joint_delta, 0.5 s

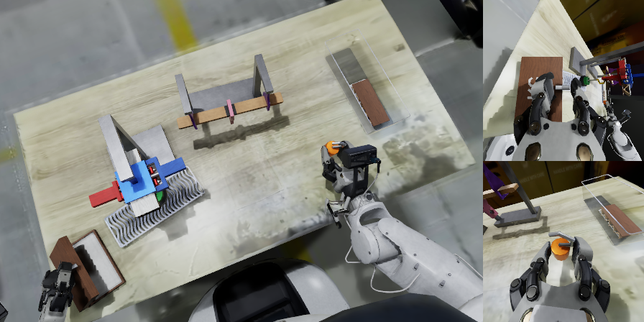R joints 62 52 -101 -112 -43 26 -16, 370 -324 71, 96 -11 -26, -16 -97 -17, 41. L joints -50 49 78 -117 -1 -4 -9, 349 337 120, 87 -28 -40, 13 -65 75, 31. Camera 219 -15 908, 24 -11 -96, -40 -91 0

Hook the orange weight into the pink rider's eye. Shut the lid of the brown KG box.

R611552423536440486543459 L460478585436636677535469
